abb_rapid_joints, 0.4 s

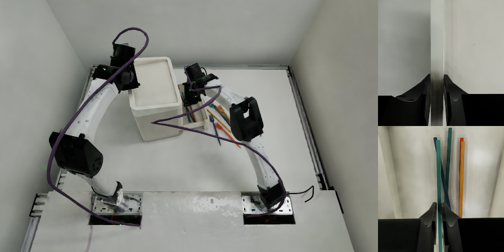R joints 31 142 123 -40 -8 23, 474 27 48, 35 38 -86, 24 -92 -31, 4. L joints -14 94 96 -50 -20 -20, 415 254 262, 69 18 -70, 25 -97 0, 15. Camera -175 12 950, 50 0 -87, 1 -100 0
T_ROB_R: MoveAbsJ [31.5,141.6,123.1,-40.1,-8.4,23.2], vmax, fine, tool0;
T_ROB_R: g_MoveTo 4.3;
T_ROB_L: MoveAbsJ [-14.0,93.7,96.0,-50.3,-20.4,-20.1], vmax, fine, tool0;
T_ROB_L: g_MoveTo 15.4;

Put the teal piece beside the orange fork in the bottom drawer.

T_ROB_R: MoveAbsJ [31.8,142.4,122.4,-37.9,-8.0,23.4], vmax, fine, tool0;
T_ROB_R: g_MoveTo 16.5;
T_ROB_L: MoveAbsJ [-13.7,94.8,96.6,-51.1,-20.0,-20.5], vmax, fine, tool0;
T_ROB_L: g_MoveTo 0.0;
